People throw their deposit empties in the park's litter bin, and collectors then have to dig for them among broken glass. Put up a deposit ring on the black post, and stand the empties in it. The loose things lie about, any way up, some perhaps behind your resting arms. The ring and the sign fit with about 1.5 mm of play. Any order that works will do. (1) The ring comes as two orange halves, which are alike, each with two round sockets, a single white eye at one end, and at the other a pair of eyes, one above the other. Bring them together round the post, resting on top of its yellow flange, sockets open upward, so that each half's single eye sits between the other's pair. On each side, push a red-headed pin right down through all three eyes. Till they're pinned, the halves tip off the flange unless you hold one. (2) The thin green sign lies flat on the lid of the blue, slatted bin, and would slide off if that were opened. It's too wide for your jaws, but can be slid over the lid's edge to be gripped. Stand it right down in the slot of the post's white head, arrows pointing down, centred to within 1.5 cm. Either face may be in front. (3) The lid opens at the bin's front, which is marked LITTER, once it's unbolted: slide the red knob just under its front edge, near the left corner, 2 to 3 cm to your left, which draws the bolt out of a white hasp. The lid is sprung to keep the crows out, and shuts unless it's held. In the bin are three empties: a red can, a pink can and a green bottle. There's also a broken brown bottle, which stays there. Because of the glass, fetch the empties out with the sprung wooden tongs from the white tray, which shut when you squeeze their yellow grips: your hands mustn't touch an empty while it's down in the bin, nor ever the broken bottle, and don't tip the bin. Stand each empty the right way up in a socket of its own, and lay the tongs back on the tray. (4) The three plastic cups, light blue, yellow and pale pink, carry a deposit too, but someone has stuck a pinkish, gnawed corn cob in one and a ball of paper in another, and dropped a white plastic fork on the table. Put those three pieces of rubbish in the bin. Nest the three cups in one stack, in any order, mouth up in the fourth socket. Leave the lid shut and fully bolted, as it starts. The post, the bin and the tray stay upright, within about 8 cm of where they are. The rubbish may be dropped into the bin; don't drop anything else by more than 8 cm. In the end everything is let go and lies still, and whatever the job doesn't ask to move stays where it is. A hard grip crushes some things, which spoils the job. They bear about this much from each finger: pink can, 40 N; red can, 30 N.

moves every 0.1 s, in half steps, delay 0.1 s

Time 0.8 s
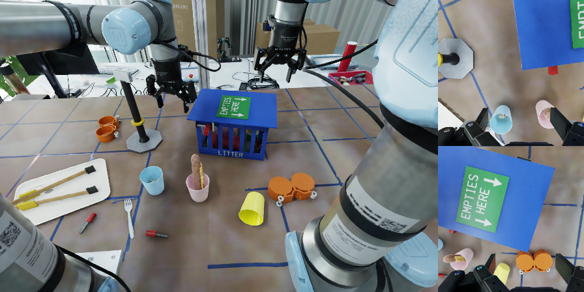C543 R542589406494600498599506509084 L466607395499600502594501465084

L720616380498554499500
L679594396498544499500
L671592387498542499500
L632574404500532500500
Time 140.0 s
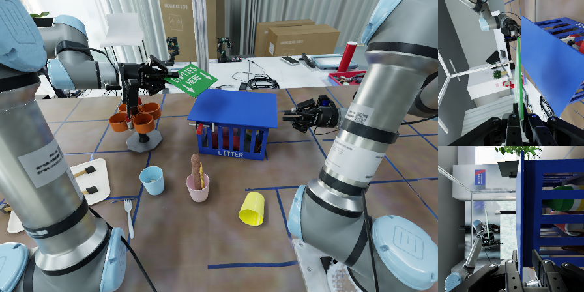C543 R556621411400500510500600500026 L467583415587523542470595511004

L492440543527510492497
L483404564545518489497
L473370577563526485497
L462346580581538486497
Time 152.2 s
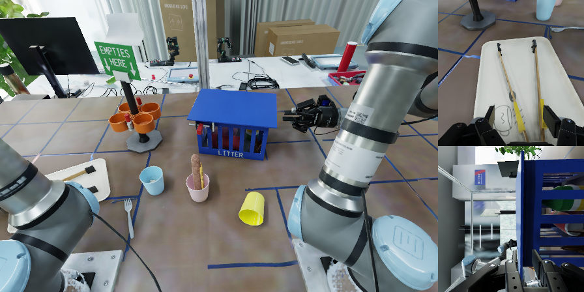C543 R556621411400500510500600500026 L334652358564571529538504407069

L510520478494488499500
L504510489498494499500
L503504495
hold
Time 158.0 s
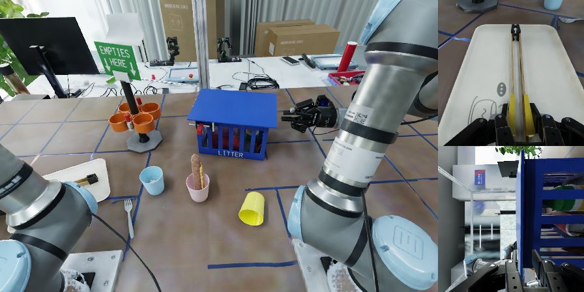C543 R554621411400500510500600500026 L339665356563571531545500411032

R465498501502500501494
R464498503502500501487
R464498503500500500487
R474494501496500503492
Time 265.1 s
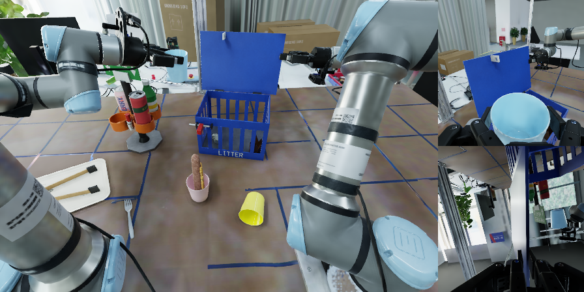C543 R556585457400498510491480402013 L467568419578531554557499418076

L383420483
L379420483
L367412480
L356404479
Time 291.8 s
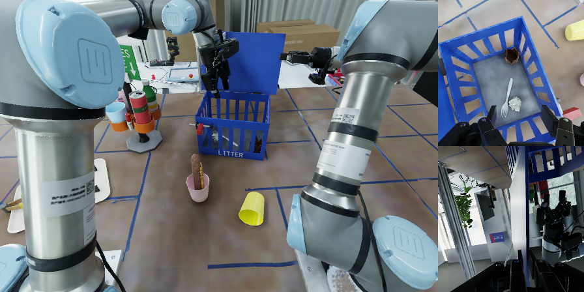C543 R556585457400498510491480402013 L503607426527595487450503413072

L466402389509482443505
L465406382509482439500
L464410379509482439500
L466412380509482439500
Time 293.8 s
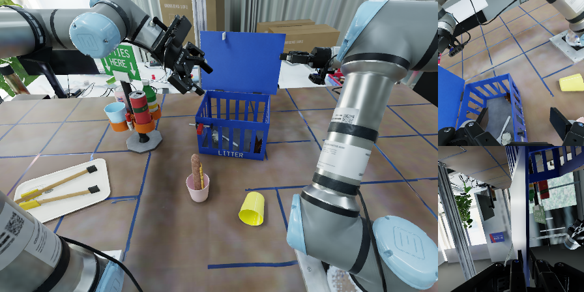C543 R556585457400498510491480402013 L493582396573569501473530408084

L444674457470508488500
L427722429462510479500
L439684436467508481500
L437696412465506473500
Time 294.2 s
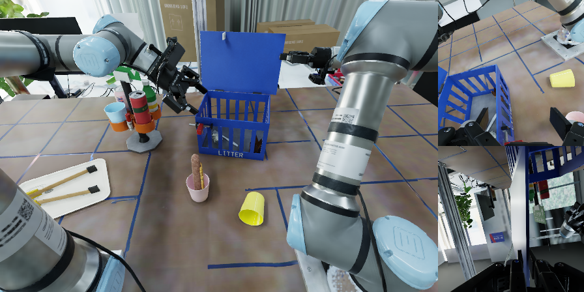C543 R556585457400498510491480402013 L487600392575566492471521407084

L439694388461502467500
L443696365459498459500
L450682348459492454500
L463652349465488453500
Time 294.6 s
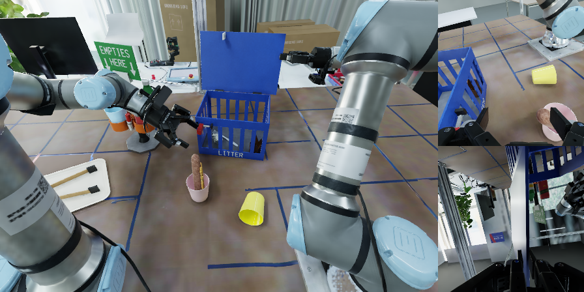C543 R556585457400498510491480402013 L480624380582553481472510405084

L477614366471484458500
L487576396477486467500
L495546431485490478500
L497524460492494486500
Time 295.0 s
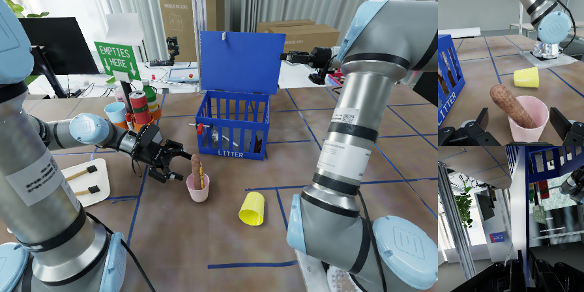C543 R556585457400498510491480402013 L476640364591535480478502403084

L500512479497496494500
L500506491
L500504496
hold
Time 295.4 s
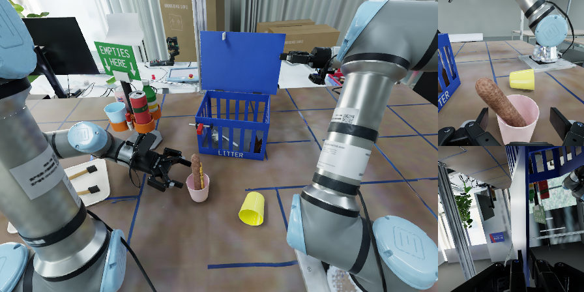C543 R556585457400498510491480402013 L476642360593531481480500402084

hold
hold
hold
hold
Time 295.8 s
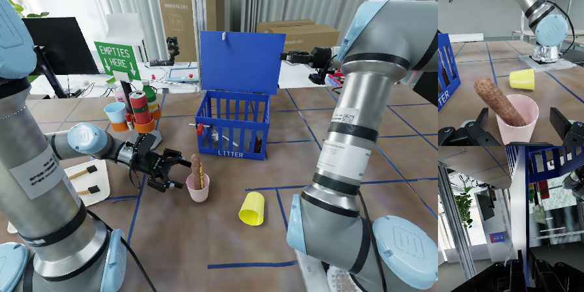C543 R556585457400498510491480402013 L476642360593531481480500402084

L507506499
L513512498
L513512498
L516514495
L518516496
L518516496
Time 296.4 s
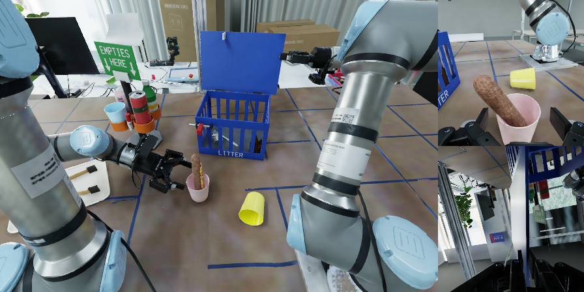C543 R556585457400498510491480402013 L477644360593531481480500402084

L518516496
L518516496
L516514495
L516514495
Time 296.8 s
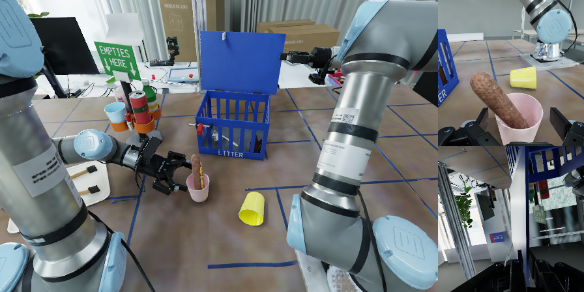C543 R556585457400498510491480402013 L479646359593531481480500402084

L515512494
L514512496
L514510496
L511510497
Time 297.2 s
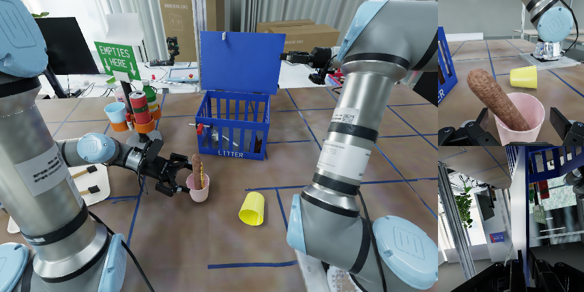C543 R556585457400498510491480402013 L481647359593531481480500402084

L511508497
L508508498
L508506498
L508506498
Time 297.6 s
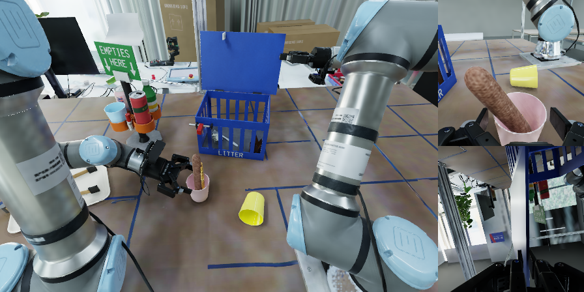C543 R556585457400498510491480402013 L482648359593531481480500402084

L508506498
L506506497
L506506497
L506506497
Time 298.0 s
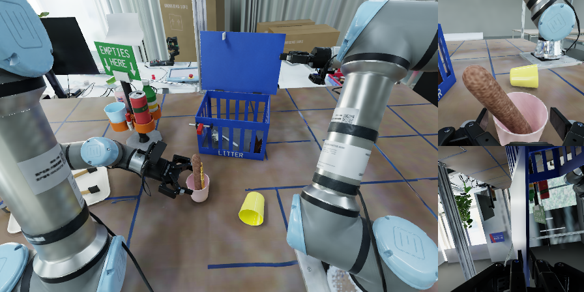C543 R556585457400498510491480402013 L483649359593531481480500402084

L506506497
L508506498
L508506498
L508506498
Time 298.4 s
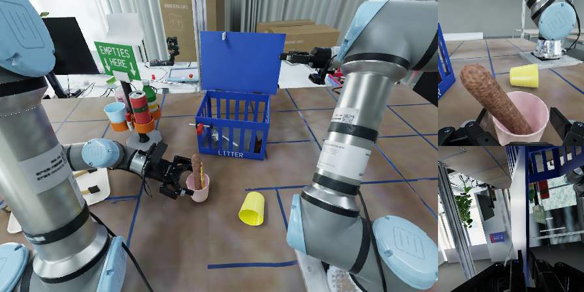C543 R556585457400498510491480402013 L484650358593531481480500402084

L505504498
L505502498
hold
L503500499498500499460
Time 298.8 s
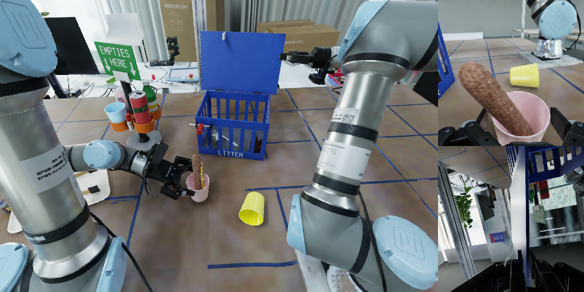C543 R556585457400498510491480402013 L484650358593531481480500402084

L501500498498500499460
L501500498500500500460
hold
L500500500500500500460
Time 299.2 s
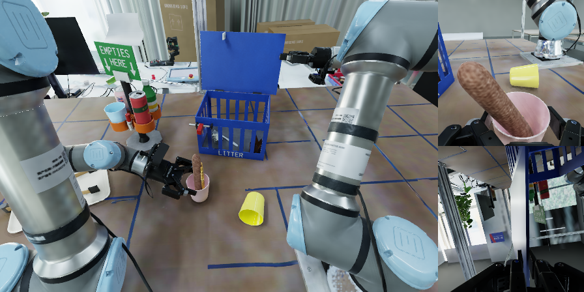C543 R556585457400498510491480402013 L485650358593531481480500402076

L500500500500500500460
L500500500500500500460
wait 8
L499480502
L501460503
L505424519502488505490
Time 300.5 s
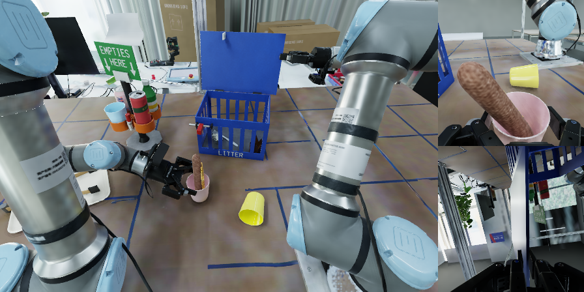C543 R556585457400498510491480402013 L485650358593531481480500402076

L510394535502478508490
L518372558504466514490
L524362573505456516490
L528354582505448519490
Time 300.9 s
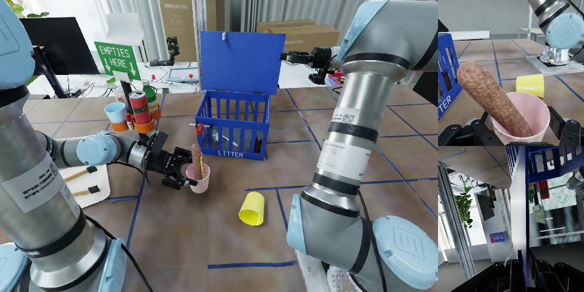C543 R556585457400498510491480402013 L486639362593534488488500401076

L529350587505444519490
L530346590505442519490
L524378568504454514490
L524376571506452515490
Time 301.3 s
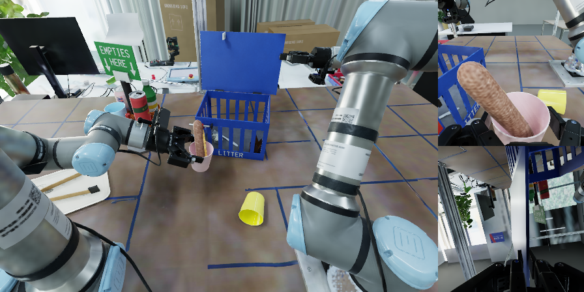C543 R556585457400498510491480402013 L489623372590542508508501400076

L525374574506452515490
L526368581506450517490
L523378574506454515490
L520392566504458514490
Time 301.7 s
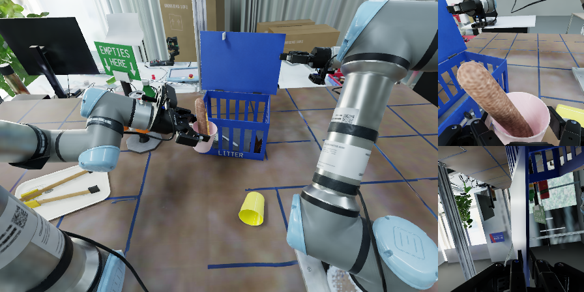C543 R556585457400498510491480402013 L492609381583549526527504404076

L515422547504470509490
L508448530502480505490
L505470516503490502490
L502482508
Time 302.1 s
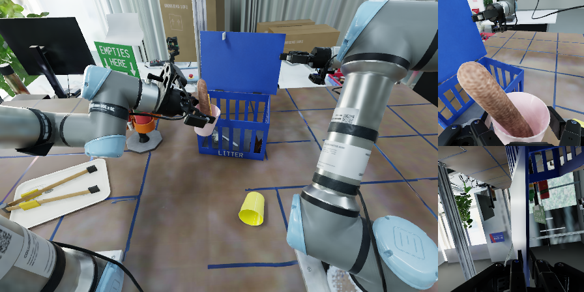C543 R556585457400498510491480402013 L494599387577552538540507409076

L502490505
L501494503
L499496502
hold
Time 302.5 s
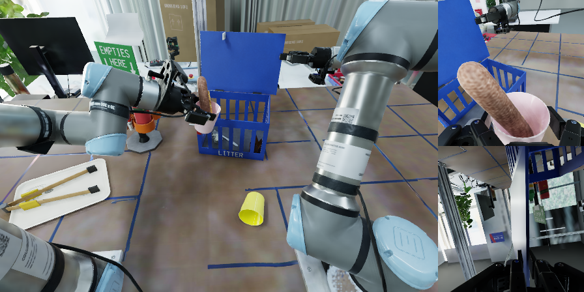C543 R556585457400498510491480402013 L494598388576552539541508409076

hold
L505498512500498500490
L518496542499496497490
L540494584501490494490
L568498628502486488490
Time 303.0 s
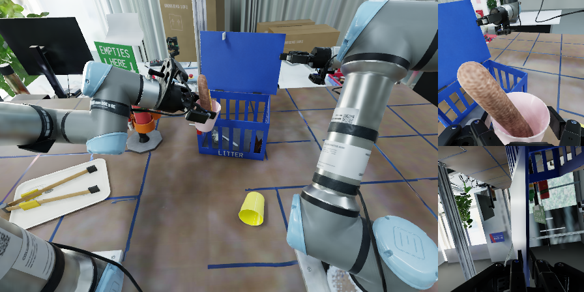C543 R556585457400498510491480402013 L494597390576551540542508410076

L597506662504482481490
L623520681506480473490
L640538679506480469490
L644554661505482466490
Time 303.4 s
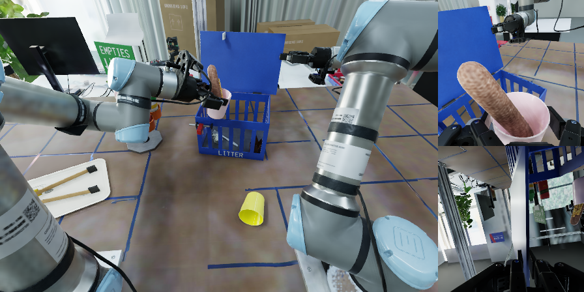C543 R556585457400498510491480402013 L505596408576545546549507413076

L634562630504484468490
L607556592503488474490
L572544556501492482490
L542530531500496488490
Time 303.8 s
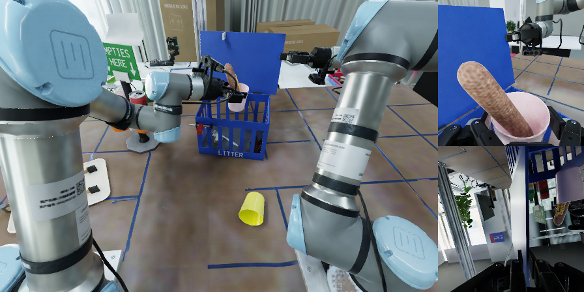C543 R556585457400498510491480402013 L520602425578534553555502417076

L522518514499498493490
L510512506
L505508503
L503506502
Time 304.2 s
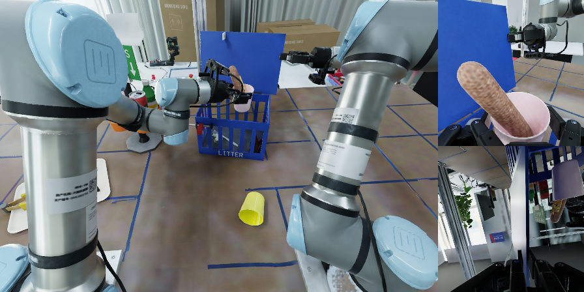C543 R556585457400498510491480402013 L524604427579531554556500417076

L502506501
L500504500
hold
hold
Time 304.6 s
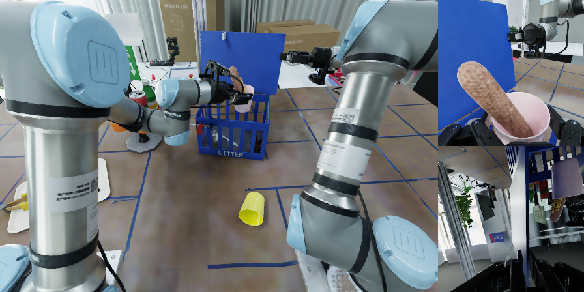C543 R556585457400498510491480402013 L524605427579530554556500417076

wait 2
L500500500468488480490
L500500500437476458490
L500498500409464438490
L500496500389456424490
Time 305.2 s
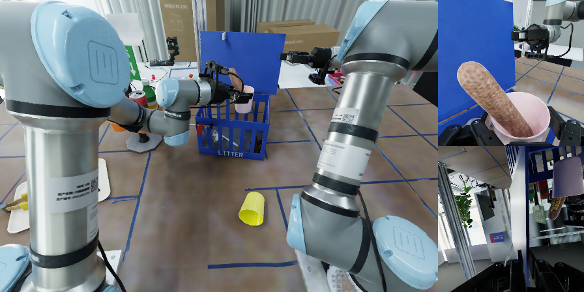C543 R556585457400498510491480402013 L524606427579531553559486421076

L500496500379452417490
L500494500374450414490
L501494498372450413490
L502494501371448412490
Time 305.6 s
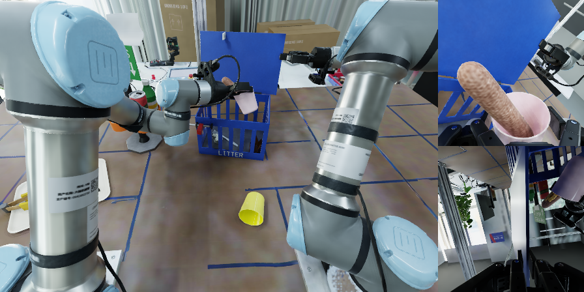C543 R556585457400498510491480402013 L524606427579531553558434453076

L502494501371448412490
L502494501371448412490
L502494501371448412490
L500494500372448410490
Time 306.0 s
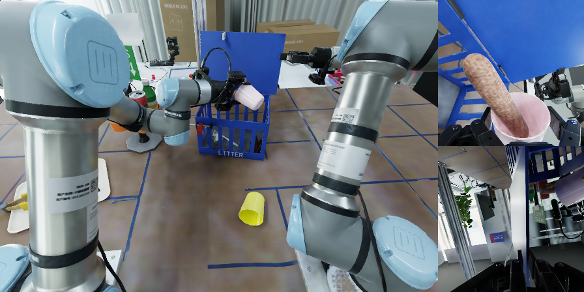C543 R556585457400498510491480402013 L524606427578532553532406509076

L500494500372448410490
L500494500372448410490
L500494500372448410490
L500496500371448412490
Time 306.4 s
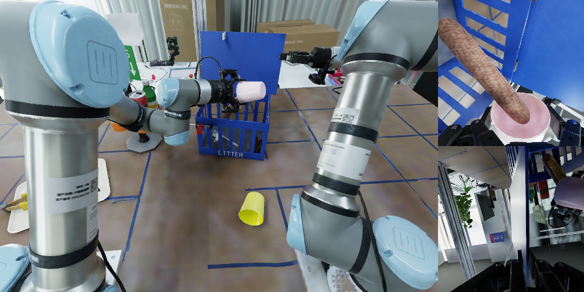C543 R556585457400498510491480402013 L524606427578531554496417555076

L500496500401462431490
L500496500432474453490
L500496500497498498490
L500496500551520535490
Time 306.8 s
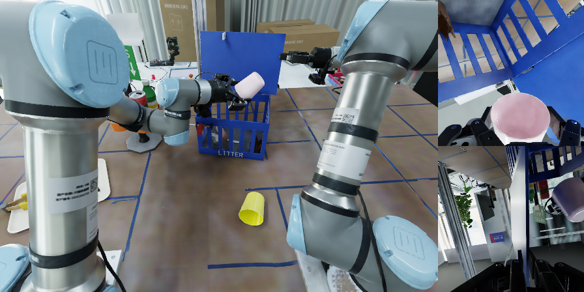C543 R556585457400498510491480402013 L524606427579531553460460582076

L499498502595536564490
L500496500622548582490
L500496500635554591490
L500496500642556595490
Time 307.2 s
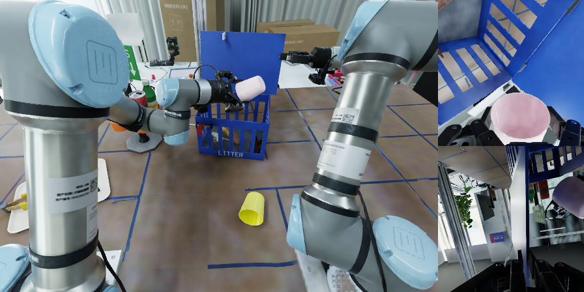C543 R556585457400498510491480402013 L524606427578531554481430569076

L500496500645558597490
L502496501647558598490
L502496501649558602490
L502498501653560604490
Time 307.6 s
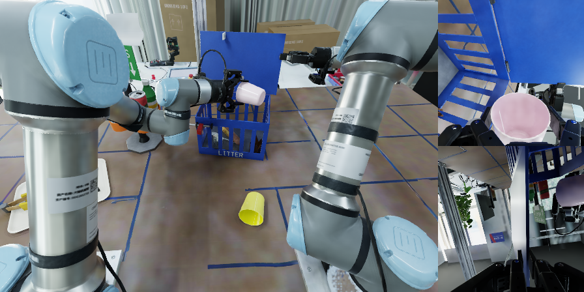C543 R556585457400498510491480402013 L524605427579531553524405520076

L502498501656560606490
L502498501658562607490
L500498500662564609490
L500500500664564612490
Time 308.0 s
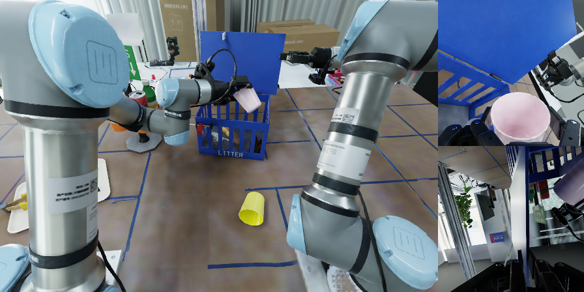C543 R556585457400498510491480402013 L524605427578531554556426462076

L500500500638554593490
L500500500613544577490
L500500500580532554490
L500500500549520535490
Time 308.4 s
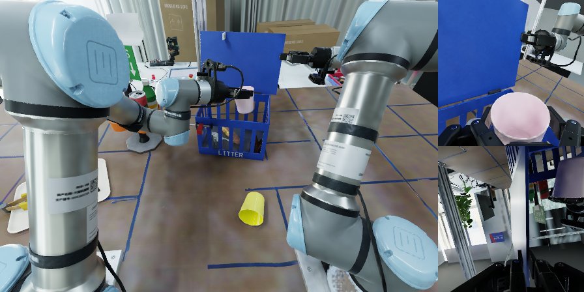C543 R556585457400498510491480402013 L524605427578531554561480423076

L500502500526510519490
L500502500511504509490
L500500500505502503490
hold
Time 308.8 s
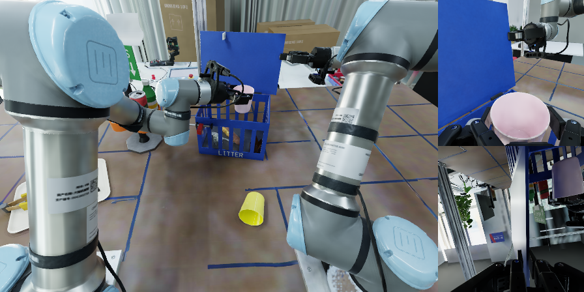C543 R556585457400498510491480402013 L524605427578531554557499418076

hold
hold
hold
hold
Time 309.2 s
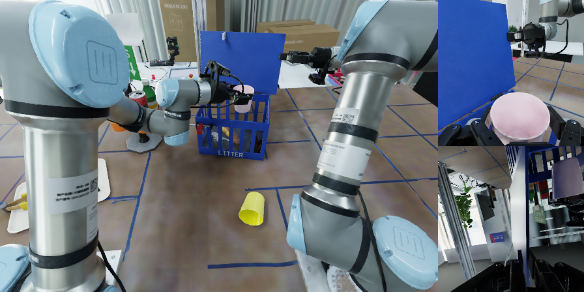C543 R556585457400498510491480402013 L524605427579531554556500417076

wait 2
L490494497497506501490
L479488493496512503490
L463476484493524505490
L449462476490532506490
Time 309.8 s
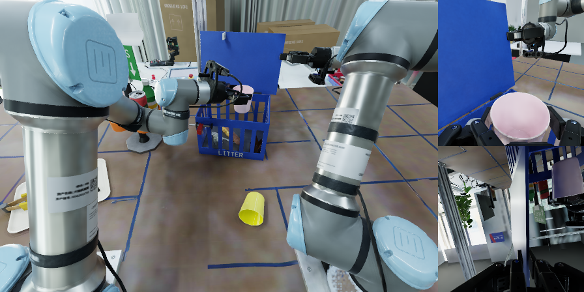C543 R556585457400498510491480402013 L523605427580531552555499416076

L447460475490534506490
L447460475491532504490
L462468481494524503490
L475478488497516501490
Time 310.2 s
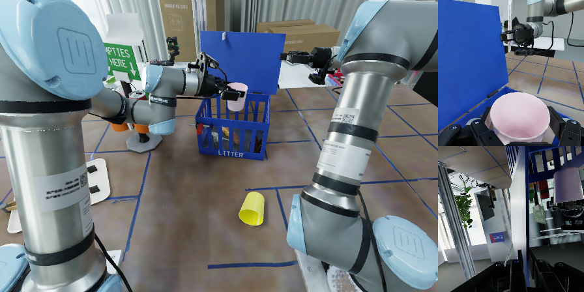C543 R556585457400498510491480402013 L518601424585535539543497410076

L486486492498508499490
L493492496
L497494498
L497496498
